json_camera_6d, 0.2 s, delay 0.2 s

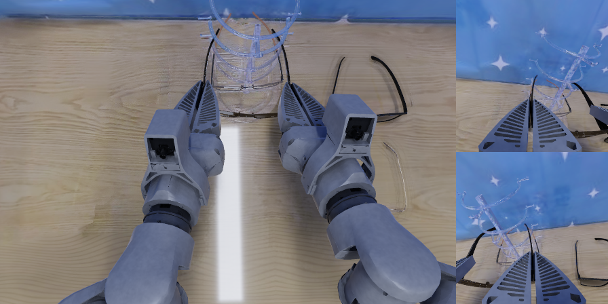R 103 -99 595, -16 -67 73, 98 0 21, 4. L -40 -102 592, 13 -75 65, 99 2 -17, 5. Camera 703, 1 -15 -99
{"right": {"position": [0.103, -0.099, 0.595], "rotation": [0.140, -0.746, -0.650, 0.978, 0.001, 0.209], "gripper": 0.004}, "left": {"position": [-0.040, -0.102, 0.592], "rotation": [-0.112, -0.660, -0.743, 0.985, 0.024, -0.170], "gripper": 0.005}}

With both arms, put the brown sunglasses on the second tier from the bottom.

{"right": {"position": [0.102, -0.125, 0.594], "rotation": [0.126, -0.740, -0.661, 0.977, -0.023, 0.212], "gripper": 0.000}, "left": {"position": [-0.041, -0.125, 0.593], "rotation": [-0.122, -0.651, -0.749, 0.986, 0.008, -0.167], "gripper": 0.000}}
